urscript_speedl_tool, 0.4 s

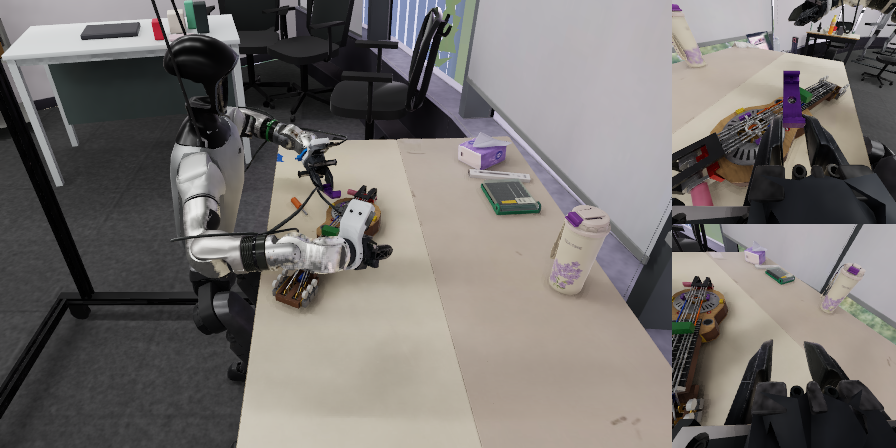R 86 584 724, 65 41 64, 75 -18 -64, 35. L -25 650 1049, 34 25 -90, -93 -6 -37, 22. Camera 768, 0 59 81, 100 0 0

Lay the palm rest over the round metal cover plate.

speedl(in_tool([0.017, -0.082, 0.037, 0.45, -0.04, -0.07]), a=5) # right
rq_move(144) # right
speedl(in_tool([0.042, 0.025, 0.100, -0.39, 0.04, 0.13]), a=5) # left
rq_move(234) # left
